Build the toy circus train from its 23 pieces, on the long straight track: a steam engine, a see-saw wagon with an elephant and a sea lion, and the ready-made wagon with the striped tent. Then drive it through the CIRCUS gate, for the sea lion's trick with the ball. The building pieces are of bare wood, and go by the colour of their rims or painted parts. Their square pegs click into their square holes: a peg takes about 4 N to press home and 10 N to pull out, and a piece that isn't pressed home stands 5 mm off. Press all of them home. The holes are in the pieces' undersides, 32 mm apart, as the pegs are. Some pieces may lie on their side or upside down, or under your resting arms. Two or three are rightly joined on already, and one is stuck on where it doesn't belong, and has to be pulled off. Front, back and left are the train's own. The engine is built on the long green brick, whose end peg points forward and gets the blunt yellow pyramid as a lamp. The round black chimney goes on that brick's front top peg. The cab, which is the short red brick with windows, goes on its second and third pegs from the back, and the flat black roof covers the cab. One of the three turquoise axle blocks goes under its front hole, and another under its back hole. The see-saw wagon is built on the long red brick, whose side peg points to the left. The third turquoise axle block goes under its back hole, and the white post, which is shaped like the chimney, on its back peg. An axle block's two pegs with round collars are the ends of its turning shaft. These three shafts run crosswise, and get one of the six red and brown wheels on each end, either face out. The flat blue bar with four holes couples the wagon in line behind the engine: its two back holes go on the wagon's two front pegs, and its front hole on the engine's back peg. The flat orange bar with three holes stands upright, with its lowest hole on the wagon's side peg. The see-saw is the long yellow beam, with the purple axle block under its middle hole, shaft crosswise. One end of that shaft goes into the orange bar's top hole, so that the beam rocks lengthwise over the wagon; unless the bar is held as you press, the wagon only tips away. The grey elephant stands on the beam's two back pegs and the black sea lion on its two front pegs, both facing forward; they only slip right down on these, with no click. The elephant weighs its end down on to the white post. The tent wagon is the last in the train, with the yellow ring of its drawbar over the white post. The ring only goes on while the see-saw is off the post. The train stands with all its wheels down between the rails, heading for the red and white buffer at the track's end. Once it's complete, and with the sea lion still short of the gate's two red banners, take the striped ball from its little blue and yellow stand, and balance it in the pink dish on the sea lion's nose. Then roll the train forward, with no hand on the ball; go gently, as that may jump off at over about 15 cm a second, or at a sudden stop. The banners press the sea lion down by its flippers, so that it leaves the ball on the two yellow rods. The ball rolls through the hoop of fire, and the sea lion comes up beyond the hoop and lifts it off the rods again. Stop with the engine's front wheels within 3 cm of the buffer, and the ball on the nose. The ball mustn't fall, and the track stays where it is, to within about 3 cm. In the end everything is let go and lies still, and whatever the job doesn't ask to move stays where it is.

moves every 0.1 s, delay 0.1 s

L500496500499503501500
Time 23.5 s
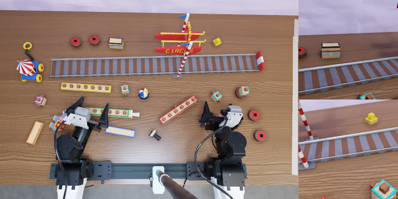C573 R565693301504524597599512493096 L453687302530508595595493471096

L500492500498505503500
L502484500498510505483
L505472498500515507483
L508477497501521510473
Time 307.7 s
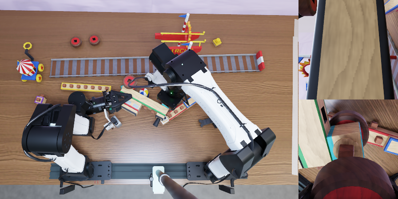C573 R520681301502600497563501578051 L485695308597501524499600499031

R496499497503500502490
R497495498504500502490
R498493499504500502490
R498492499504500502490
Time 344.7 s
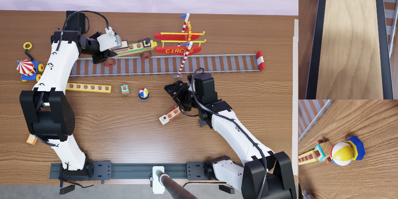C573 R521706317443569544559572463070 L469694356561574527523516404031

R493503525518504490500 L546512497488516490490
R492502528521504488500 L541519495488514490490
R490502531524504487500 L536525493487513489490
R488502534525503485500 L525529488488510490490
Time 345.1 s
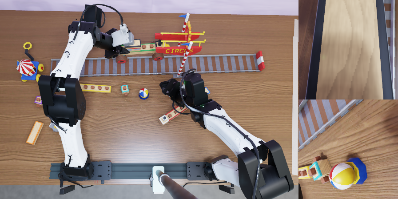C573 R518709323451568554566570472070 L481700361567573516511511401031

R489500535526504485500 L517529486488507491490
R494494529521504490500 L511517484490505492490
R494488530521504492500 L511510485492504492490
R493485529520503493500 L510509485493504492490
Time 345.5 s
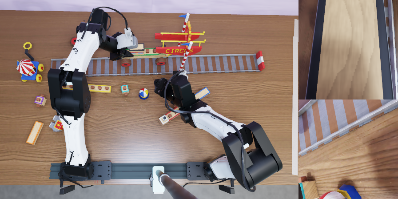C573 R514714329460565565576563483070 L484708362568573510507507400031

R491486527519503494500 L510511484492504492490
R490487524517502495500 L509509484491504492490
R493486521515502496500 L509507484491503492490
R493486520514502497500 L509505484491503493490
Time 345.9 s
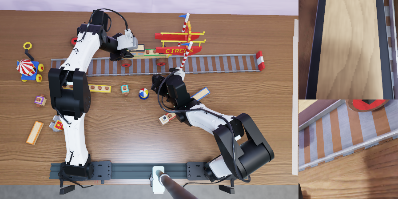C573 R512715335466560572580559489070 L484710362569572510506508400031

R493487518513502498500 L509504484491503493490
R494488513510502499500 L509503484491503493490
R494488512510501499500 L509503484491503493490
R494488513510501499500 L508503485492502493490
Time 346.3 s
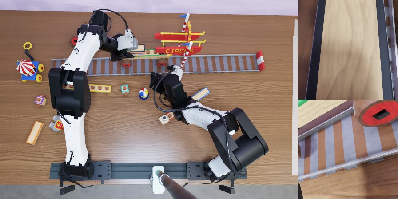C573 R511714338468557576582556493070 L485710362570571509506507400031

R494489513509501499500 L506502487493502495490
R495490510508501500500 L505500491495501496490
R496489507507501500500 L503499495497501498490
R496489505506501501500 L502499498
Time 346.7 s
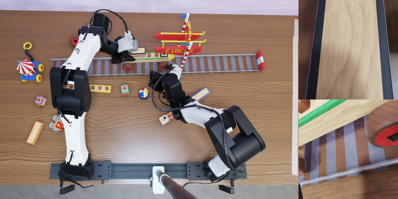C573 R510714340469555578583555495070 L486711358573568503504500400031

R496490505505501501500
R496490505505501501500
R497492504505501501500 L500499502
R499494503503501501500 L500499502
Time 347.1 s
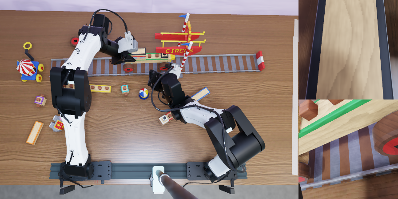C573 R509713341469552579583555496070 L486711358574568502504499400031

R500498501 L500499502
L500498502
L500498502
R500502499 L500498502
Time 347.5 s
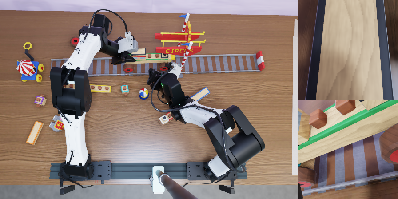C573 R509711342469550581583556497070 L487711358574568502504499400031

R500502499 L499498502
R500502499
hold
R500502499
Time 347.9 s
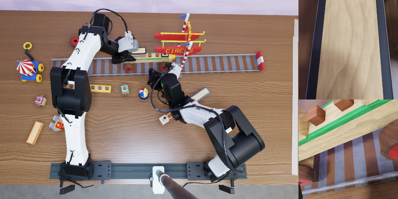C573 R509711342469550581583556497070 L487711358574568503504500400031

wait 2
L499504500
L500507500
L500507500
L500510500
L500513499
L499515499
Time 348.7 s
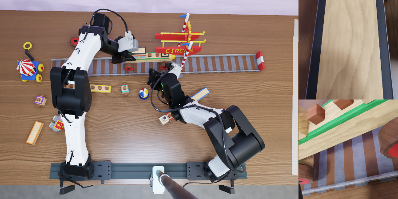C573 R509711342470550581583556497070 L487711359574567503504501400031

L499516497
L499515497
L499513497
L499510498499500501514
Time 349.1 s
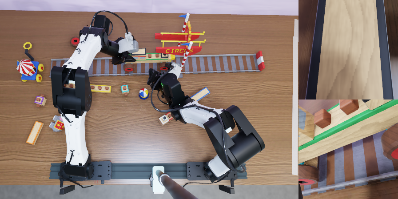C573 R509711342470550581583556496070 L487713359574567503504500400031

L499509498499500501508
L499509497499500501507
L498510498
L497511498499499503500
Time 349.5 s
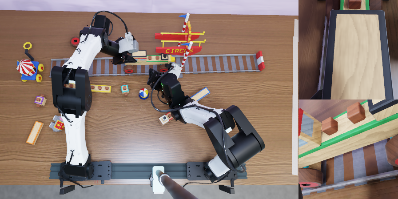C573 R509712342470550581583556496070 L487713359575566503503501400039

L497511497499499503500
L497511498499499503500
L497508498498499503500
L497504500499499503500
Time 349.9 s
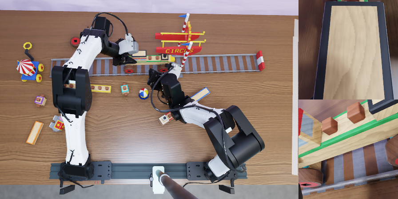C573 R509712342470550581583556496070 L487714358575566503503501400039

L498504499499500503500
L498503499
L499502499
hold
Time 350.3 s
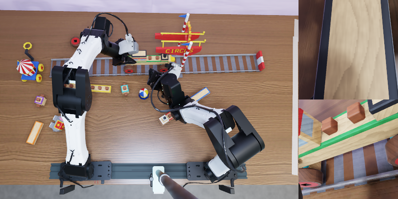C573 R509712342470550581583556496070 L487715358573568503504501400039

hold
hold
hold
hold
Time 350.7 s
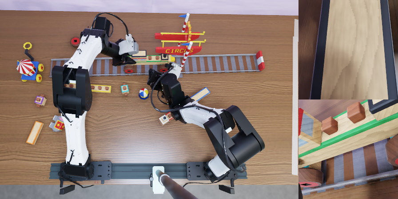C573 R509712342470550581583556496070 L487716358573568503504500400039

hold
hold
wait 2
R503498493497501500500 L493493500500498500500
R506495486494503501500 L486487499500496500500
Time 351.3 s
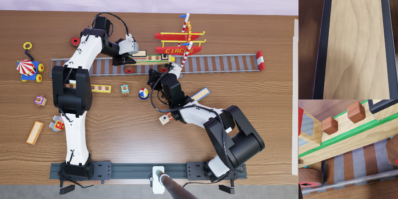C573 R509712341470551581583556496070 L487715358573568503503500400039

R509491478490505501500 L475477499500494500500
R513484473488508502500 L467467498500492499500
R513485477490508502500 L468465498501492499500
R517489474486511500494 L466458496500489502500
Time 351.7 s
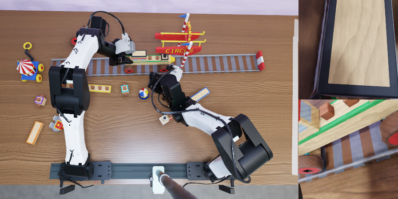C573 R510709336471557576582557489070 L481714358573568504508498400039

R519493469482513499494 L468456493498486504500
R517492473485511499500 L473463492497487504500
R518486472485513499495 L472470481494484505500
R521487468483516497495 L469477472492480507500
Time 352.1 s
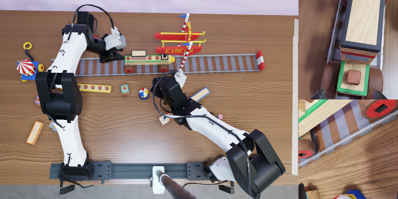C573 R513707327476569569580554474064 L473704358570571511518498402039

R518490474486513497500 L474484475493483506500
R520490469485515495500 L474481478495481507500
R525492463483517493500 L473482478496479507500
R526492456482519491500 L470486469494476508500
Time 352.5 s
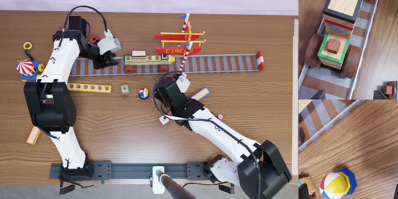C573 R516705319485579559577547457060 L467702349563576513532489406039

R527491452482520490500 L469484470495474509500
R526494463487516491500 L476485482499479507500
R527498462488515488500 L478487485499480506500
R526500459489515486500 L478491484499480506500
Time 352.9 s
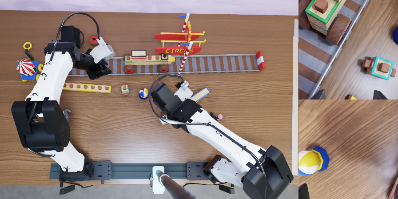C573 R519705307497589546573533440060 L461699339554582519550486415039

R522498461491513486500 L478493482498480505500
R509503466493512484500 L477490481499479506500
R499510471494511481500 L477488482500478506500
R493513475496509480500 L478490482500479505500
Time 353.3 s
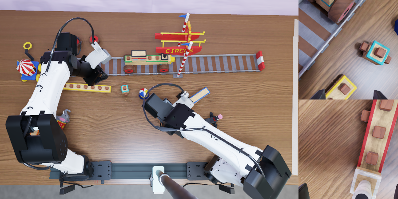C573 R519706295511593536571518432060 L456699332546586522564485425039

R499518487498513481500 L476491478500477505500
R509520499501517482500 L474492475500474506500
R517518507503518485500 L472492471500472506500
R521515508503516486500 L471491471500470507500
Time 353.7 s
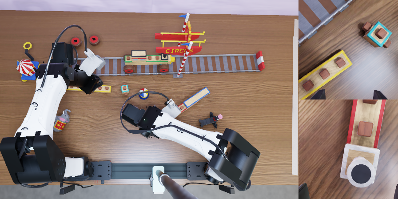C573 R514715290528591529566503425060 L451698324537589527578486439039

R522507508504512490500 L470491471501469506500
R521504509504510492500 L470494470500469506500
R518499506503506493500 L470495467500468505500
R515497504502504494500 L470496466501468505500
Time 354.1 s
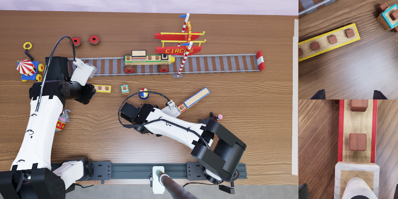C573 R516720292536589526557501418060 L444695314524591534591491461039

R514496503502502494500 L470497465501468504500
R514496502501502494500 L471497466501469504500
R514496502501501494500 L477498476501476503500
R514496502501501494500 L479500478501479503500
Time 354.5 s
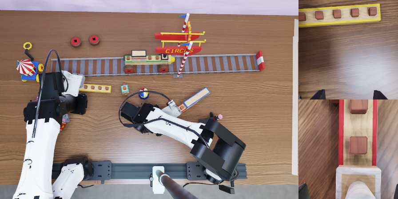C573 R517721292537589527556502417060 L438694304511591539599495486039

R513496501501501494500 L481501480501481503500
R511497499500501495500 L482501479501482503500
R507498498499500496500 L486500485502486502500
R505499498 L486500488502487502500
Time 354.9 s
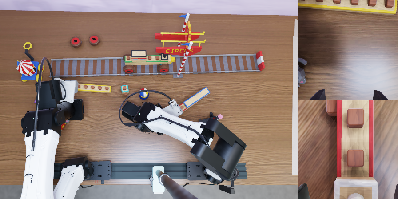C573 R519720293540587528555501417060 L434693299504591540600496500039

R502500499 L487501489502488502500
L488501488502489502500
L488500488503489502500
L489501491502491502500
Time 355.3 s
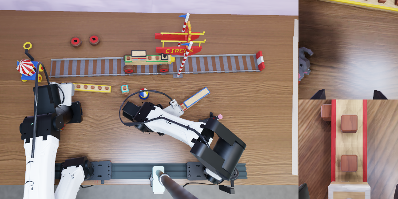C573 R520719293542587527555499417060 L432693296500591540600496507039

L490501492502491502500
L490501491502491502500
L490501491502491502500
L491501493503492502500
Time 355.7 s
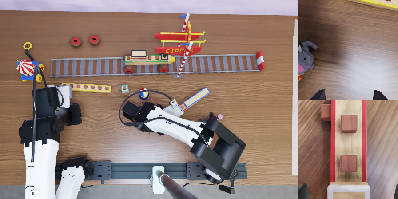C573 R520719293542587527555499417060 L431693294498591540599497512039

L492501496502494502500
L493502497502494502500
L493501498502495502500
L493501498502495502500
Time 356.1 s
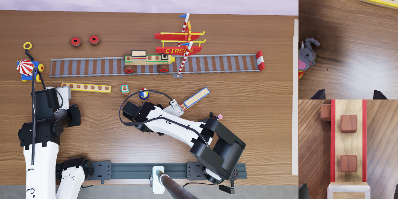C573 R520720293542587527555499417060 L431693293497591540599497514039

L494500499502496501500
L496499501502497501500
L498499502
L499500502
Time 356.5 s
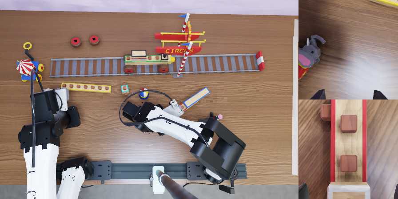C573 R520720293542587527555499417060 L429693292494591541598498518039

hold
hold
hold
hold
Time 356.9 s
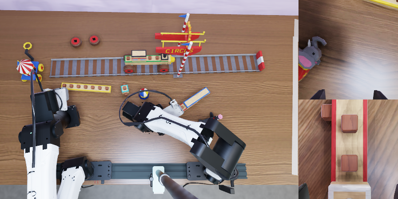C573 R520719293542587527555499417060 L429693292494591542598498519039

R501504501
R503508503
R505513504
R507515503
R507515502
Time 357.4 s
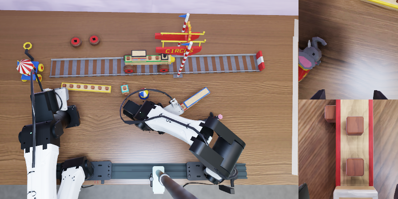C573 R521721294542587527555500416060 L429693293494591542598498519039

R506513502
R505511502
R506511501
R505509500
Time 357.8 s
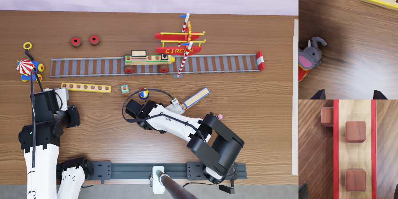C573 R522724295541587526555499416060 L429693293494591542598498519039

R505509500
R506509501
R506507500
R505505499
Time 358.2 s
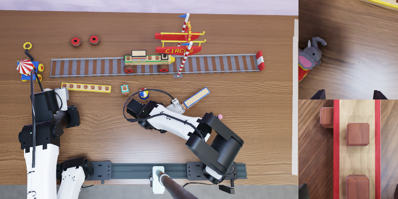C573 R522726296541587526555499416060 L429693293494591542598498519039

R504503499
R504503498
R504503498
R504503498
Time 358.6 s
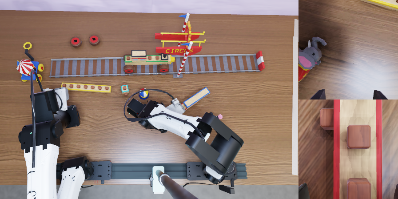C573 R523727296541587527555500416060 L429693293494591542598498519039

R504502498
R502501499
hold
hold
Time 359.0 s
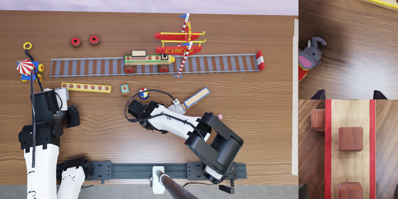C573 R524727295542587526555499416060 L429693293494591542598498519039

hold
R500500501501500500460
R500500500501500500460
R500500500501500500460
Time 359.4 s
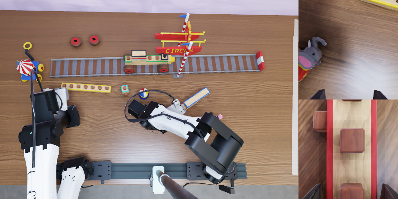C573 R524727296542587527555499417036 L429693293494591542598498519039

R500500500500500500470
R501500500500500500470
R501500500500500500470
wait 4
R500490500 L507503503503501499500
R500481500 L515506506505502498500
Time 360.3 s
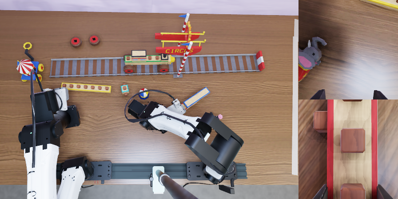C573 R524727296542587527555499417031 L429693293494591542598498519039

R500468499497496501490 L524510511509504496510
R500456500494493501490 L529511516513504494510
R496447500490487503490 L533511520517504492516
R496446498487483503490 L536510524521504490511
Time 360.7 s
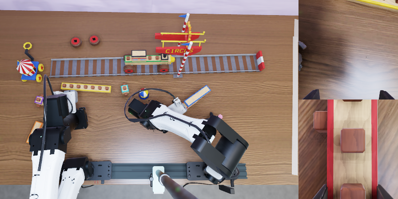C573 R524721296541588526559497419031 L436698293499588547599495511051

R498450492484479502490 L538508527523504489517
R499453488483477501490 L539506529525504487511
R498456487483476501490 L539503531525504487506
R497456487484475502490 L539500532526504487500
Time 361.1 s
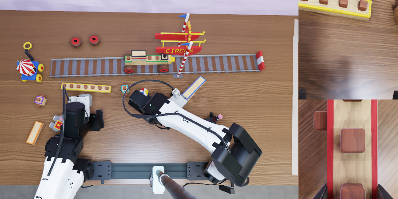C573 R522708295534591523573490432031 L448706297511579560599485501069

R494458489485475504490 L537495532525503487500
R492458490486475505490 L535493531525502488500
R487461494487475506490 L530491530522500489500
R483463497488474506490 L527489528521500490500
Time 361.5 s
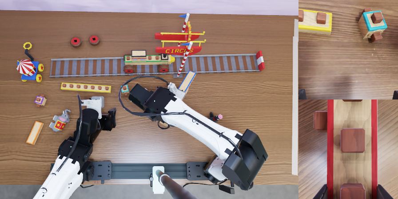C573 R520698294527595517587483453031 L460712301524566571597476489069

R480467501488474507490 L521484526519499491500
R477472503488474507490 L518481523517498491500
R475479506488473506490 L512479519514498493500
R474484507489473506490 L507480515511497494500
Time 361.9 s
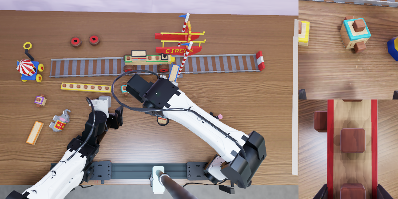C573 R514689295518597514596485478031 L466715305528558576595473485069

R473486508490473507490 L503484511508497496500
R472485510491473509490 L501490507505498497500
R471486511492473510490 L501493505504498498500
R469487512493472511490 L501495504503499498500
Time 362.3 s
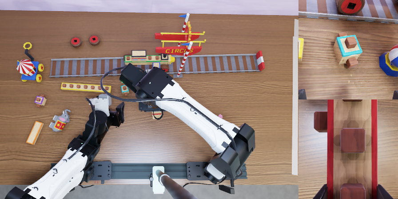C573 R506687299512599509599488504031 L467712307529553580594471484069

R469490512494472511490 L500496503
R468491512494472511490 L500498502
R468492512495472512490
R468492513496472513490
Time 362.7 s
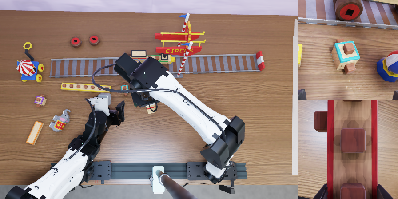C573 R499686303504600505595495530031 L468710308530550581594470484069

R468493513497472514490
R467493514498472514490
R465494514499472515490
R464495515499472515490
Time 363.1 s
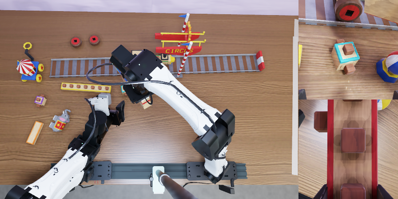C573 R492687307496600501585503553031 L468710308530550581594470484069

R464496515500472516490
R464497515501472516490
R465498515501472517490
R463497516502472518490
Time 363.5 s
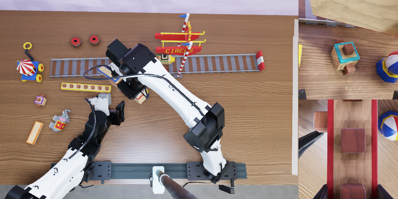C573 R485689311490599497568509573031 L468710308530550581594470484069

R462497517503472519490
R461498517504472519490
R460498517505472519490
R459498517505472520490
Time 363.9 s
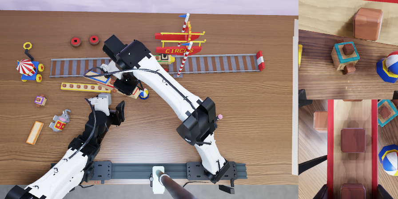C573 R478693315482598495546513588031 L468710308530550581594470484069

R460499517505472520490
R460499517506472521490
R461500518506472521490
R460501517507472521490
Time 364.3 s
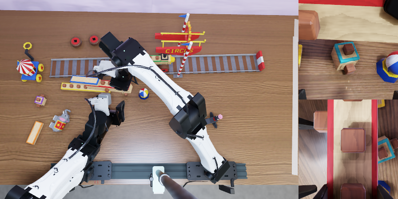C573 R471698320474596493522513597031 L468710308530550581594470484069

R461504517507473521490
R464507515507473521490
R475510510507475521490
R484509507507478521490
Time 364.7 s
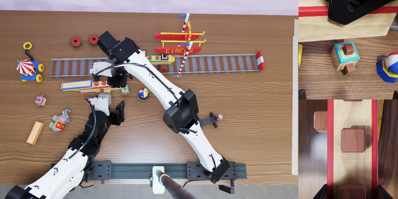C573 R464705325467594490497509600031 L468710308530550581594470484069

R489501504506484519490
R486483508508489520490
R480467511510493522490
R483472508508495519490
